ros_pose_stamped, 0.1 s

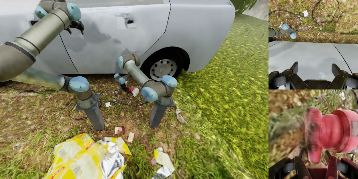R 484 -18 42, -19 -46 -87, -62 -63 47, 56. L 377 376 900, 45 0 -89, 0 100 0, 88. Camera -562 -7 1248, 67 -7 -74, -7 -100 3
right_pose: {position: {x: 0.4842, y: -0.0178, z: 0.0416}, orientation: {x: 0.902, y: -0.347, z: -0.009, w: 0.256}}
right_gripper: {position: 0.0562}
left_pose: {position: {x: 0.3773, y: 0.3759, z: 0.8998}, orientation: {x: 0.000, y: 0.973, z: 0.002, w: 0.232}}
left_gripper: {position: 0.0876}

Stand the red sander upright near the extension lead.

right_pose: {position: {x: 0.4841, y: -0.0202, z: 0.0381}, orientation: {x: 0.904, y: -0.343, z: -0.008, w: 0.256}}
right_gripper: {position: 0.0558}
